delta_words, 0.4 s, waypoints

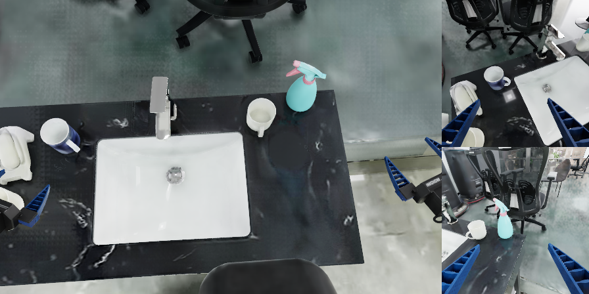R 409 768 243, -41 28 87, 91 0 42, 101. L -412 757 173, 26 58 77, 95 0 -31, 101. Camera 1015, 0 95 32, 100 0 0

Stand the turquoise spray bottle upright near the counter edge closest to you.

R left 53 down 47 away 70 tipnear 4 ccw 4 tipright 2
